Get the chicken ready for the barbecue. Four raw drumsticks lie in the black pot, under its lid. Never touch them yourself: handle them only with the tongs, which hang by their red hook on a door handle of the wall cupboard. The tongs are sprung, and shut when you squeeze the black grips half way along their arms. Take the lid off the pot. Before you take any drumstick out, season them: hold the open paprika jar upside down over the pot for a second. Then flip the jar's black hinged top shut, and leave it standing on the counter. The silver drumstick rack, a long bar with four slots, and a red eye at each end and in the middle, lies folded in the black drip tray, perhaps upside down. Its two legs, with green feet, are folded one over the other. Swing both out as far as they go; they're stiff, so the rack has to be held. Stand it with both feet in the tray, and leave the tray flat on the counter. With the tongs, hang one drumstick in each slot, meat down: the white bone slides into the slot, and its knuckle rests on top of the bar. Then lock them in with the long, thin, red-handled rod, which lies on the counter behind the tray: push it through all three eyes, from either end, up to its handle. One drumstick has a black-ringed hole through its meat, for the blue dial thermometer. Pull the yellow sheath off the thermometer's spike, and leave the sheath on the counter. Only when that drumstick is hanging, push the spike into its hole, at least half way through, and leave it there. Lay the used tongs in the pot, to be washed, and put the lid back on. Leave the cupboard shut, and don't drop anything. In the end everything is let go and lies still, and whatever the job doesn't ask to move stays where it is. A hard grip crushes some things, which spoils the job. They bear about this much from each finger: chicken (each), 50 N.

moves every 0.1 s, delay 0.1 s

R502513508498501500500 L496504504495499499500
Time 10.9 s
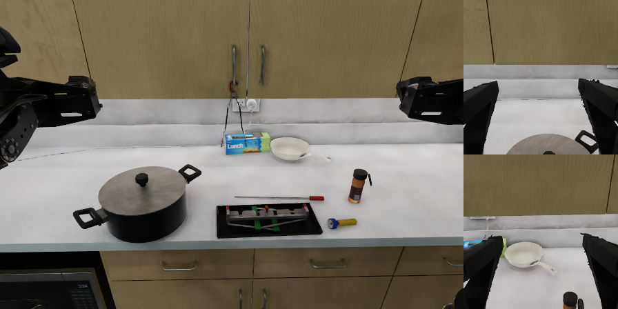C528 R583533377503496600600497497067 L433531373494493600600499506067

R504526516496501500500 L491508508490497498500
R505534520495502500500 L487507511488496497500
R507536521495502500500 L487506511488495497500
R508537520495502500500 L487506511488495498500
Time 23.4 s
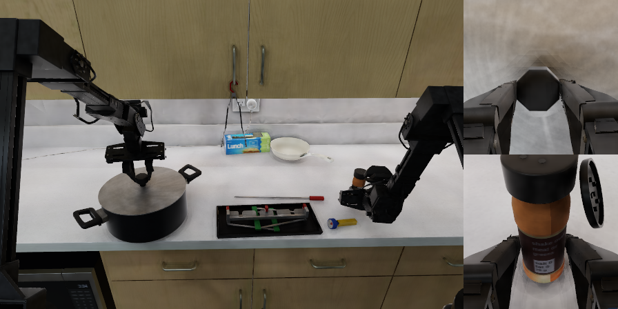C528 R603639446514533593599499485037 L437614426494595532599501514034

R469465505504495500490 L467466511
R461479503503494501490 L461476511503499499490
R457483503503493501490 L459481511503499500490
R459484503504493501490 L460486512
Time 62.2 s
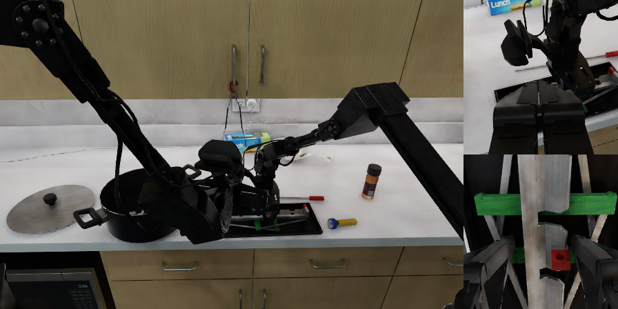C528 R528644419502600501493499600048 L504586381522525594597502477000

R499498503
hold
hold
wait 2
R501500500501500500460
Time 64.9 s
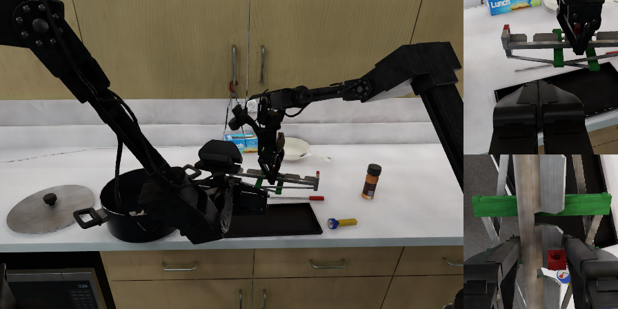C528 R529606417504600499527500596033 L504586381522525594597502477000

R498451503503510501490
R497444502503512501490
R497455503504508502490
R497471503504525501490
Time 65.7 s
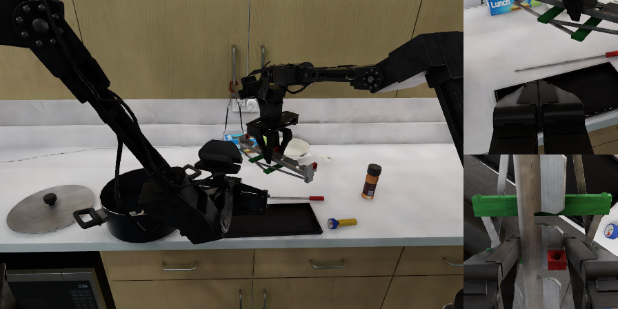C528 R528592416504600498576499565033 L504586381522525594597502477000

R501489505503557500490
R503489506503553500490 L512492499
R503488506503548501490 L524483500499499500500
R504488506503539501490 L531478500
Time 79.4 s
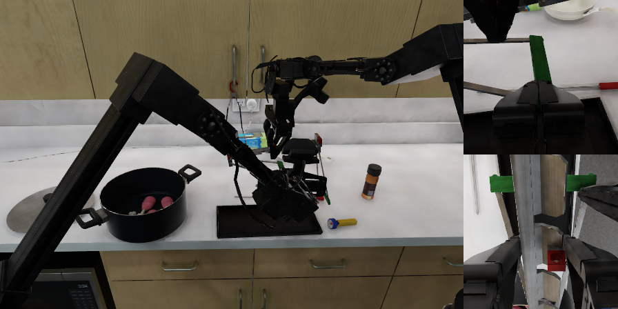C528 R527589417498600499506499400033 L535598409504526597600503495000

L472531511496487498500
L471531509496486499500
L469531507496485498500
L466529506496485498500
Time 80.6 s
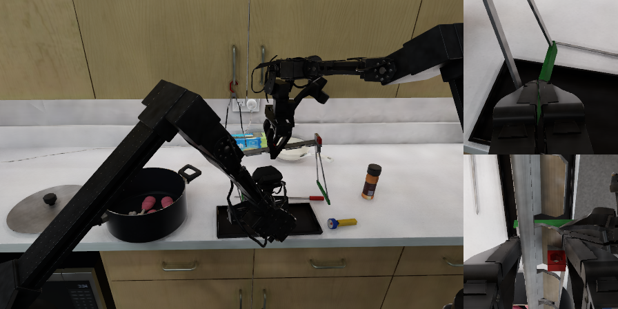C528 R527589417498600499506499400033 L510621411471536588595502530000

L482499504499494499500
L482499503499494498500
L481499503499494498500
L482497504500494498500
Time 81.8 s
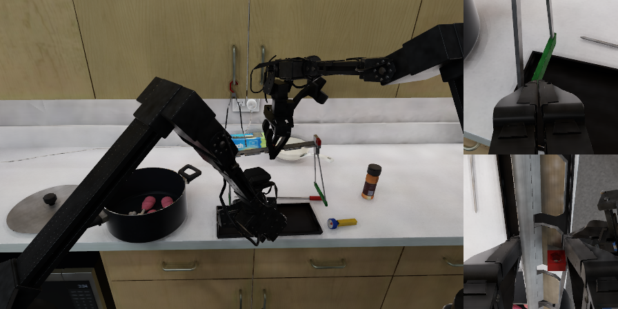C528 R526589417498600499507499400033 L502624410464540584592503538000

R503500501 L489494506501496499500
L491495505501497499500
L493497504
L497498501
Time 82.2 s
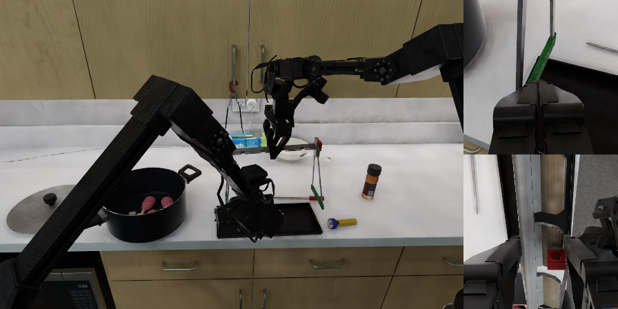C528 R527589417498600499507499400033 L500623411462540584591502540000

hold
L502499499
L502499500
L502499500
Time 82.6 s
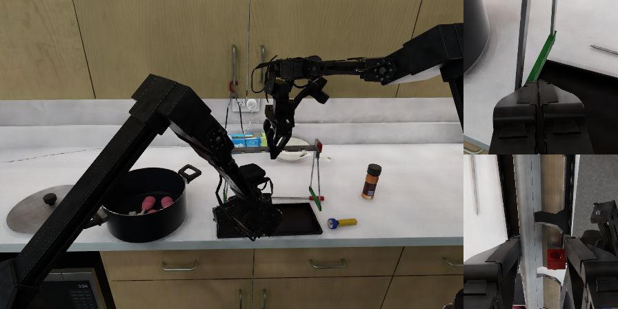C528 R527589417498600499506499400033 L498623411461539583591502542000

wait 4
L513499490501504500500
L526498481502507501500
L528496470502508501500
R496500499 L526495461501508501500
R493499498 L519496465501506500500
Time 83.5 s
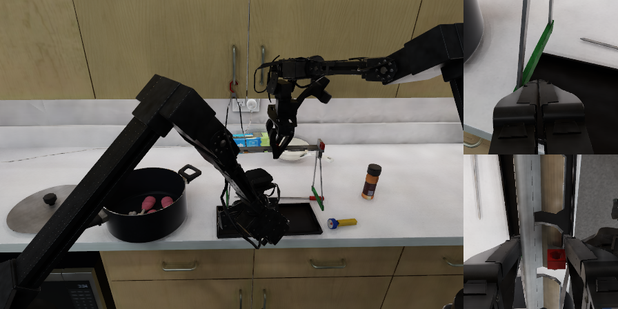C528 R529589418499600499505499400033 L502622407464538585592502539000

R493499498 L513495469500507503500
R493499498 L509496471498508507500
R494500498 L510496480497512512500
R495499499 L512496489496515516500
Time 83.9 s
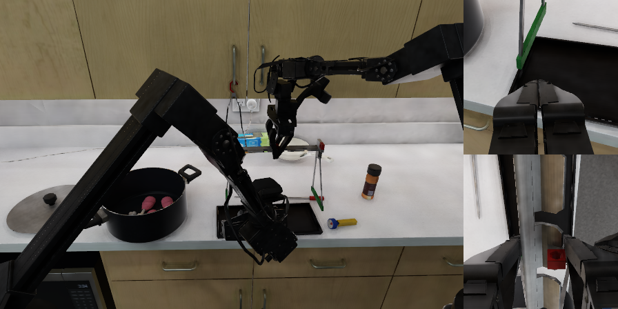C528 R528589417499600499506499400033 L506620395469537588595507531000

R497511502 L512495497496517517500
R498522505 L513495499495517517500
R499532507 L512495500496517516500
R500539505499500500490 L512494501496518516500
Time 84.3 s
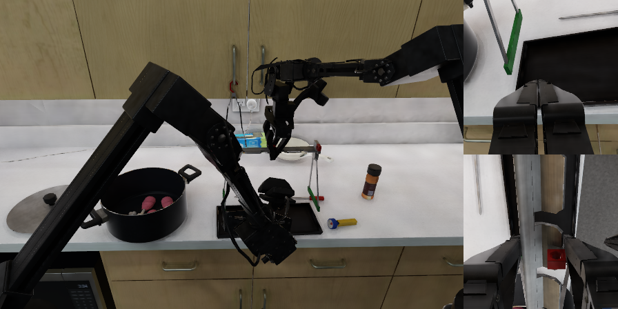C528 R527590418498600500506501400033 L508618395476536590595526515000

R501536504 L510494503497518516500
R503532502 L509493503497518516500
R504528501 L509492504498518515500
R504526500 L509492503498518515500
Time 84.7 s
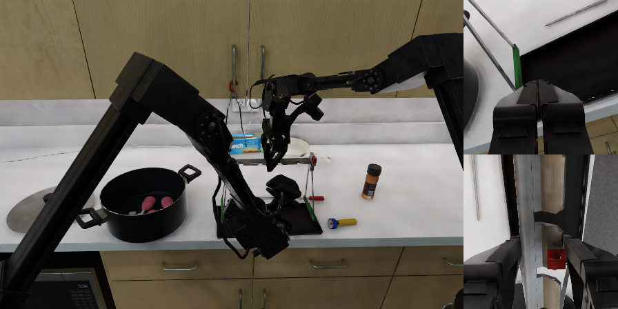C528 R526600420497600501507501400033 L511615396489537592588547492000

R505523500 L509492503498519515500
R505523499 L509492503498519515500
R505517499 L508491503498519515514
R505513499 L507491502499519514507
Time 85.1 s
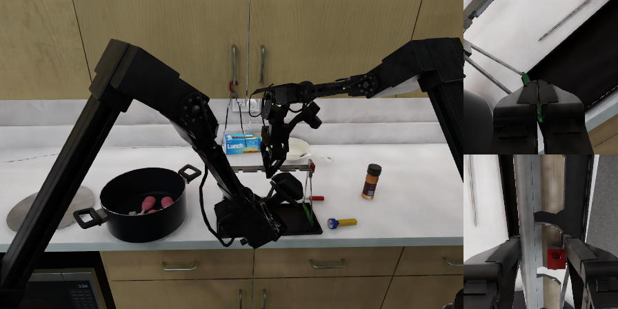C528 R526605420497600501507501400033 L513612398502539592573562472001

R505509499 L506491502499520514506
R505509499 L505491502499520514500
R505509499 L504495500499513509500
R505508499 L504497498499512508506
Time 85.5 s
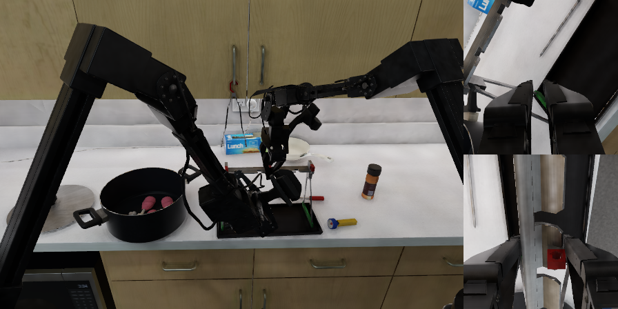C528 R526606420497600501507501400033 L513608400515541590555572458008

R504507499 L504496498500513509506
R503504500 L502496498500513509500
R503502500 L501496499500513508506
R502501500 L501497497499514509506
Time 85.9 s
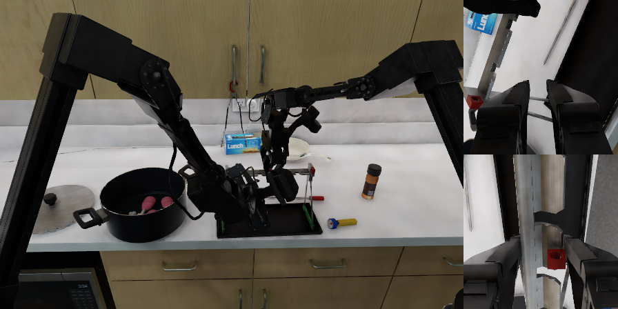C528 R526608420498600500507500400033 L513605400523543587540577451015

R502500501 L501497497499513510500
R502500501 L501499498499508506500
L503502497499504502500
L503504497
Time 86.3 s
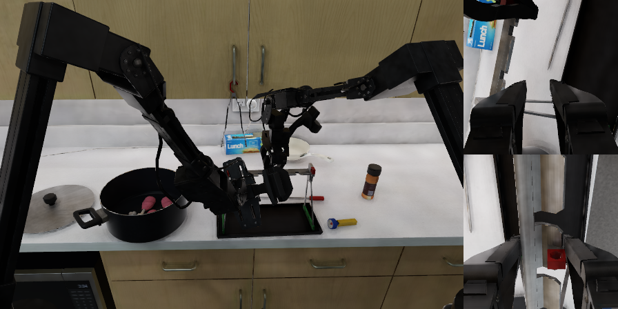C528 R526608420498600500507500400033 L512603400529546584528580447019

L504504497
L503503498
L503503498
L503502498
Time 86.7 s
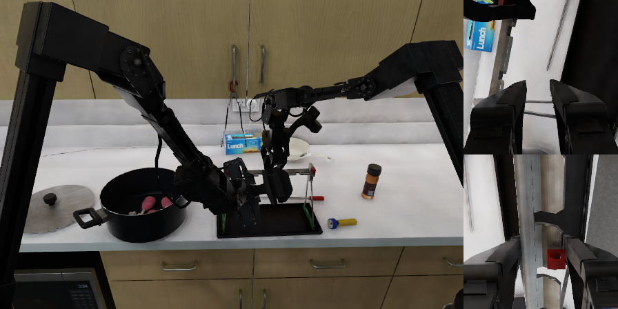C528 R526608420498600500507500400033 L513604400530546584527580446019

L502502499
L502502499
L502501499
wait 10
R500501499500499500520 L506501494501506506500
R500501500500499500520 L513501488502512511500
R500500500500500500516 L518501483502517514500
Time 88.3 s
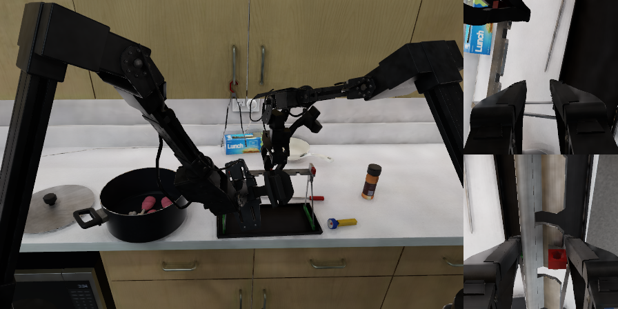C528 R527608420498600500507500400042 L514604399531547582521581445019

L518499482502518514500
L517495483503518513500
L517493483503519512500
R499484500 L514493485503518511500
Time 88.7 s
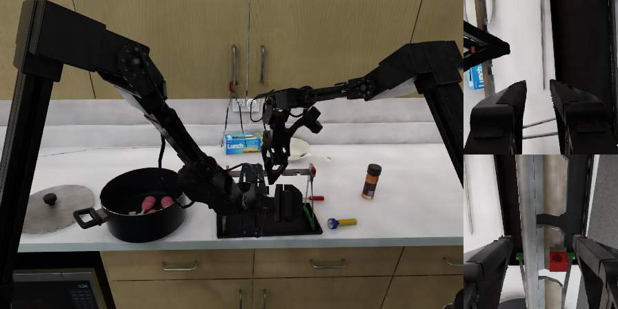C528 R527609420498600500507500400051 L520605394539552576497583445019

R499469500 L512492487502516511500
R499461501 L508492490502513509500
R503453507 L510491491502513508506
R508451510 L511489492503515508506
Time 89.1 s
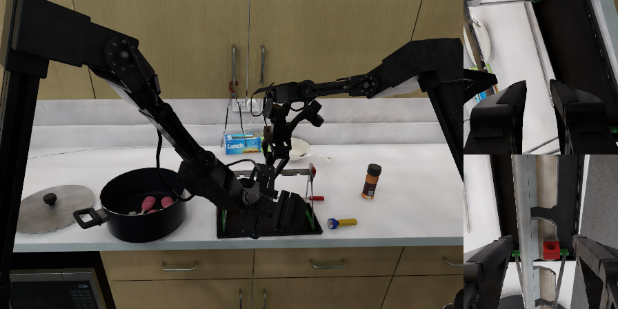C528 R528603419499600497507497400051 L525605389547557567473582450020

R509458510 L509489495502512506500
R518467514501499501500 L507488498502511506507
R527472518 L506486500503511507507
R533475521500499501500 L505486501503512508500
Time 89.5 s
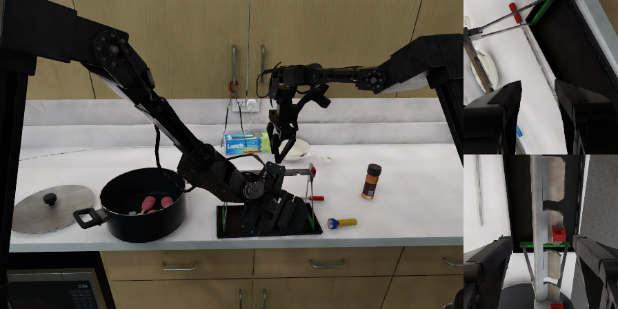C528 R532592422498600497508498400051 L529603386552561560457579457029

R538486518499498502500 L503485504503511508508
R539493515499497502500 L502484506503511508507
R540496514499496503500 L501484507503511508500
R525497510499498502500 L500487506502506505500
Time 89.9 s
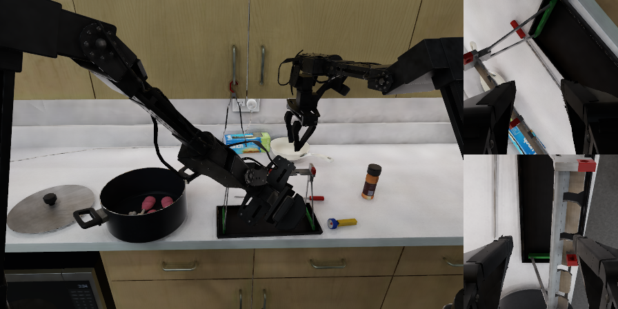C528 R545588428497600496512496401051 L531600386554566553442574467038

R525502507500497503500 L498487509502506505508
R527507505500494503500 L497485512503507507508
R533511505500494504500 L495482515503508509500
R527509504500497503500 L495486512503505506500
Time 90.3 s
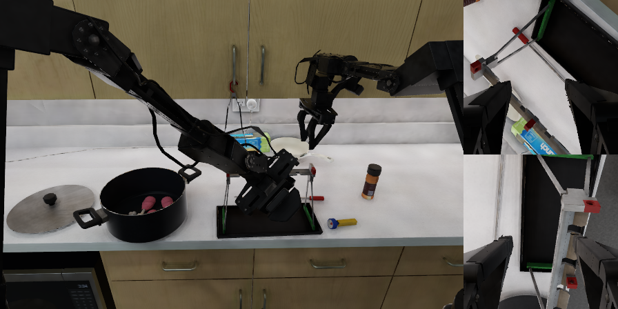C528 R555589431494600495518496402051 L531598388553569548432569475045

R524516502500498503493 L494485515504504508507
R522522501501496503493 L493483519505506510507
R526528501501495503495 L490481524506508512500
R520519500501498502500 L491485518504504507500
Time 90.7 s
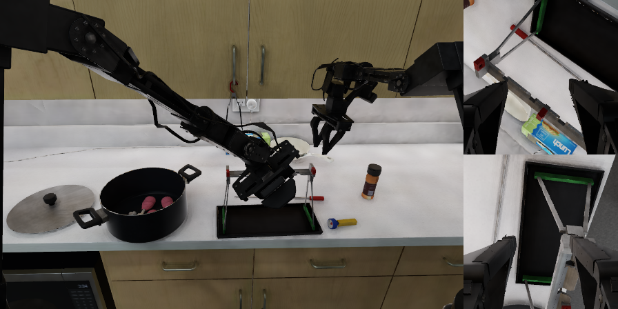C528 R565594432491599495523497403045 L530594392549574546423562483052

R517523502501500502495 L490485521504502507507
R514529503502500502495 L488483525505503510507
R516536504 L485482531506504512500
R513539507501503500500 L481484535506503513508
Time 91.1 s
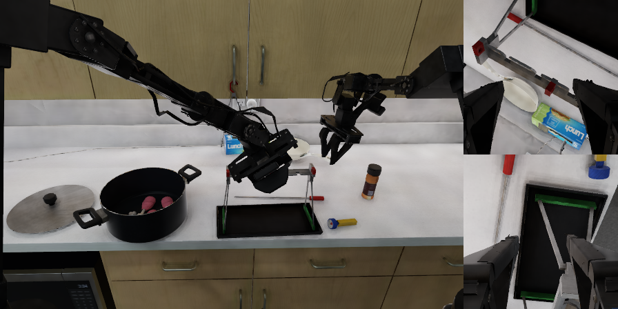C528 R571602433489599496524499403040 L528590397544576547417555489058

R510540511501507498500 L480487537506502514507
R505540513502508497500 L479487538507501514500
R499534518503509497495 L479486539507501514500
R495530522503511496495 L478487540507500514500
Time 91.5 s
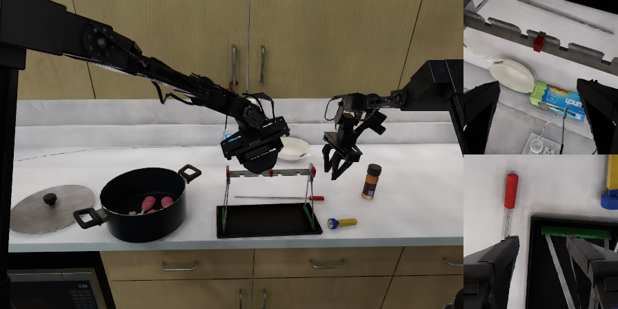C528 R575618437491600498516499401039 L521585410532579552408539497065

R490528524502511495500 L478487541507500514500
R488517517502506496500 L484491528505500509500
R487514514502505497500 L484491528505499509500
R488514514503506497500 L482490534506499511500
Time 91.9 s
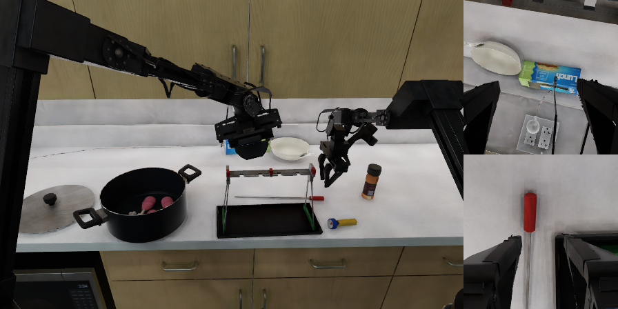C528 R574628442496600500503500400036 L515582422521580557403526499065

R488519514502507497500 L479489539507499513500
R490512512502503498500 L482491529505499509500
R492514508502501499495 L483492530506499509500
R494514506502500500495 L484492531506499510500
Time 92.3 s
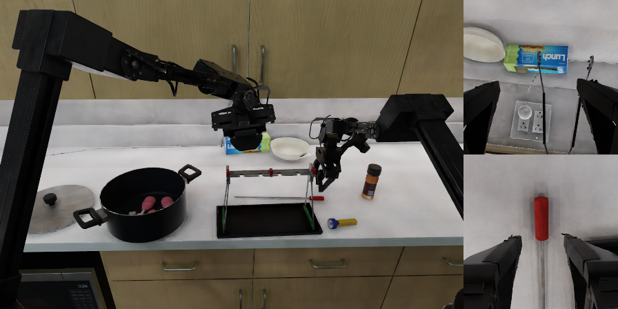C528 R572635445499600501496501400035 L511581432511578562401513500065

R495517504 L484492532506499510500
R495513504 L485491528505499508500
R495505505 L489492524504499505500
R495499505 L491494520502499503500
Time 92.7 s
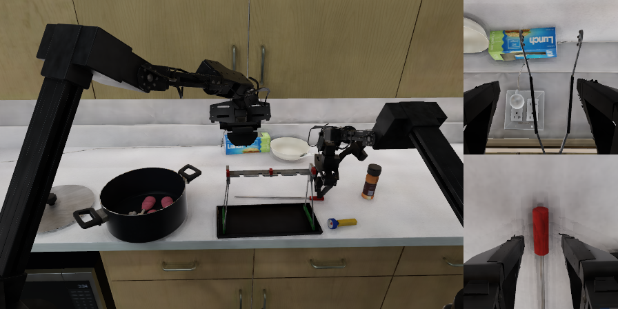C528 R572641445499600501496501400031 L507580440503576566400504500065

R495496505 L493494517
R495496505 L494494515
R495497503 L494494513
R496498502 L494494512501499501500
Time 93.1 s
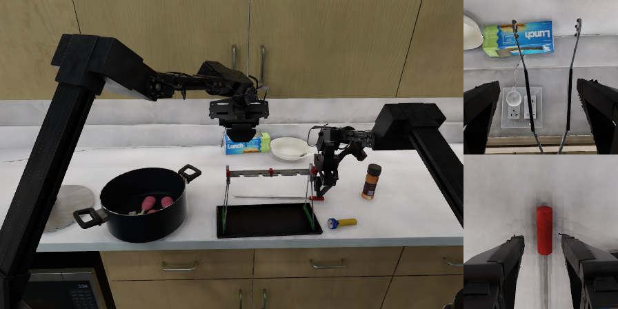C528 R572641446499600502496502400031 L506580446501575566400501500065

R497499501 L495494511
L495493511
L494494509
L494493507
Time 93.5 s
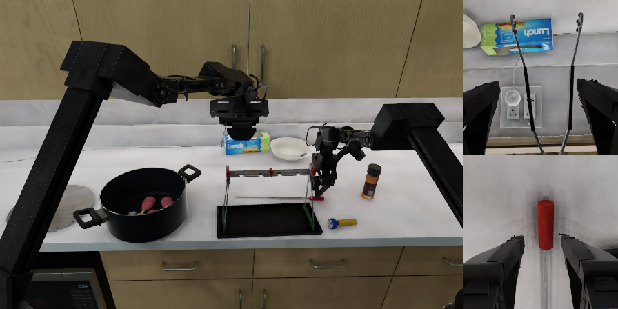C528 R571641447499600503496503400031 L506580449500575566400501500065

L493493505
L494493504
L494493503
L494493503
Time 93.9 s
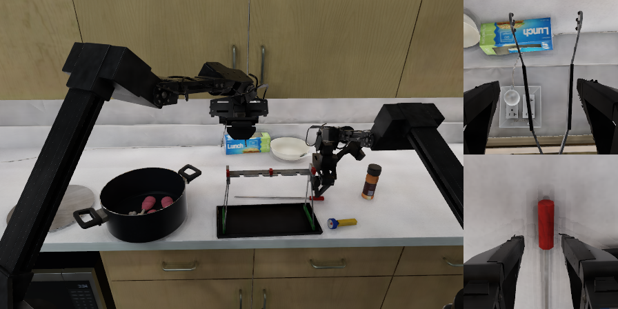C528 R571641447499600503496503400031 L506580449500575566400501499065

L495494503
L497494502
L500495500
L501496500
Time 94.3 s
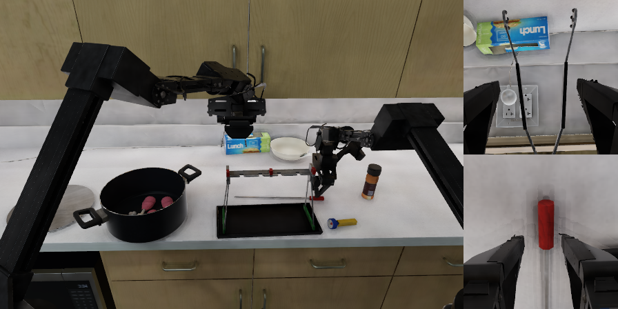C528 R571641447499600503496503400031 L505579450499575566400500499065

L501496500
L501496500
L501496499
L501496499
L501497499
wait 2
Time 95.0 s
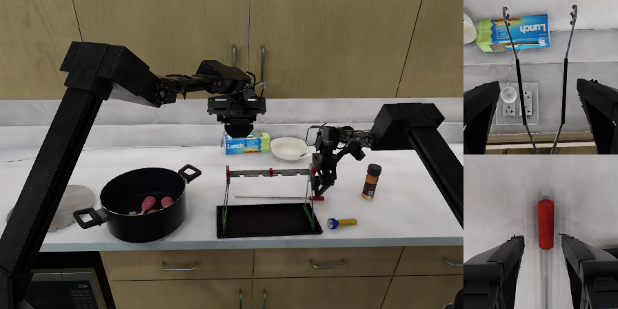C528 R571641447499600503496503400031 L505578450500574567400500499065

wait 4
R499502499500500500491
R496504498500500500491
R496504499500500500495
R496506498
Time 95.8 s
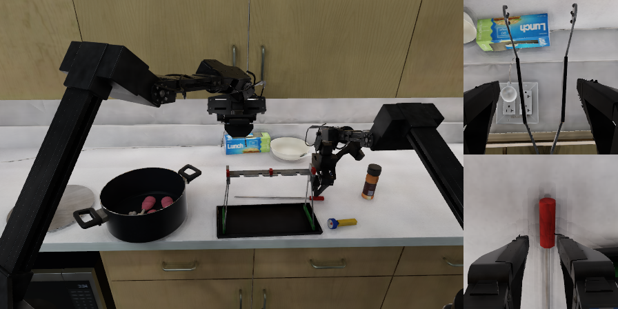C528 R570641447499600503497503400023 L505578450500574567400500499065

R498509497
R500511497
R501511498
R501511498
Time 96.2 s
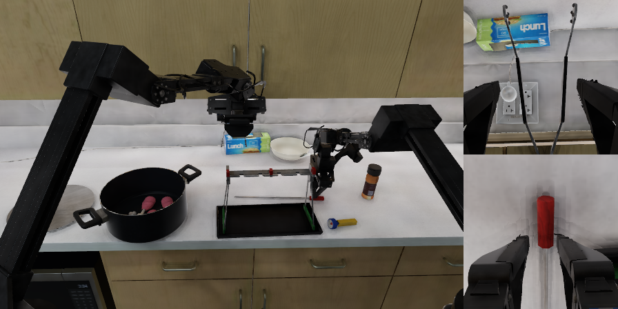C528 R569643447499600503497503400023 L505578450500574567400500499065

R501511498
R501510500
R501509501
R501510500
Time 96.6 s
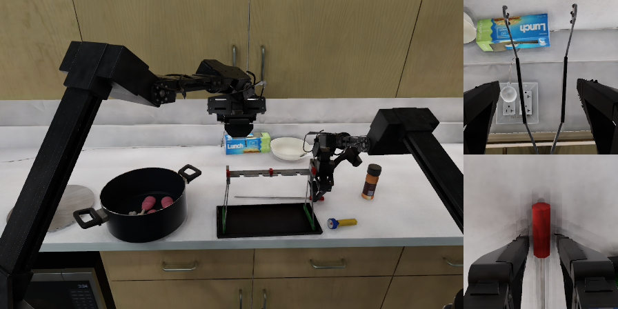C528 R569646446499600503497503400023 L505578450500574567400500499065

R501510500
R501510498
R500500500
R500500500500500500500
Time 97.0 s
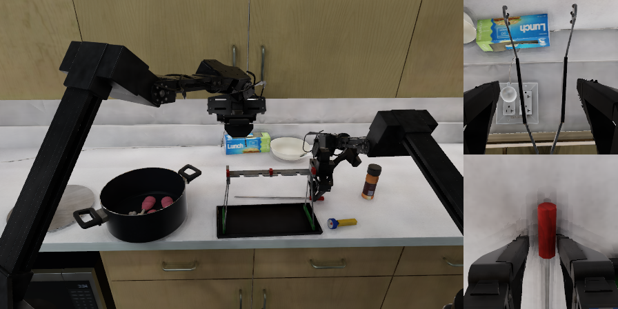C528 R569646447498600504497504400023 L505578450500574567400500499065

hold
hold
hold
hold
